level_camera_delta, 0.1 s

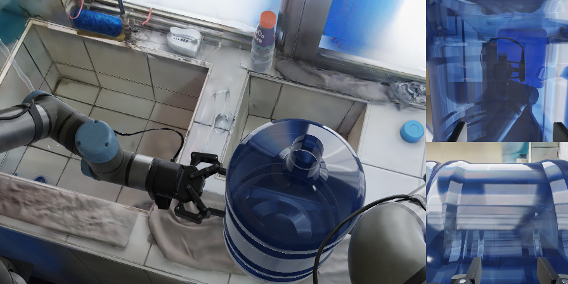R 280 1044 322, -97 0 25, 0 100 0, 60. L 39 1044 385, 97 1 -25, 25 0 97, 88. Camera 1452, 0 90 44, 100 0 0

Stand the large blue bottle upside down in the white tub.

R499480500500500500500 L501481500500500500499
